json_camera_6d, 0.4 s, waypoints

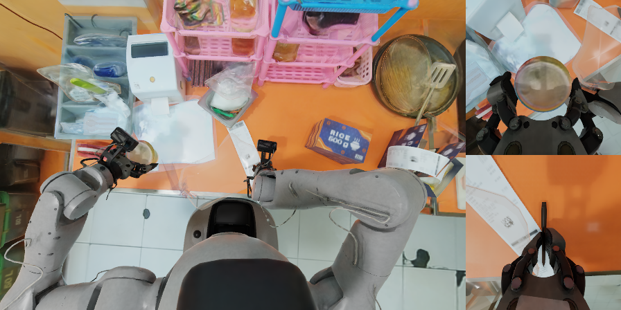R 124 40 918, 5 -28 96, 99 15 -1, 6. L -296 -3 744, 38 -40 83, 79 60 -7, 104. Camera 931, 0 -10 -100
{"right": {"position": [0.124, 0.040, 0.918], "rotation": [0.144, -0.947, -0.287, 0.988, 0.152, -0.006], "gripper": 0.006}, "left": {"position": [-0.296, -0.003, 0.744], "rotation": [0.477, -0.688, -0.547, 0.795, 0.603, -0.066], "gripper": 0.104}}

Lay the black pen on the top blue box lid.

{"right": {"position": [0.127, 0.035, 0.875], "rotation": [0.141, -0.947, -0.288, 0.989, 0.150, -0.006], "gripper": 0.000}, "left": {"position": [-0.268, -0.001, 0.736], "rotation": [0.526, -0.646, -0.553, 0.742, 0.666, -0.072], "gripper": 0.097}}
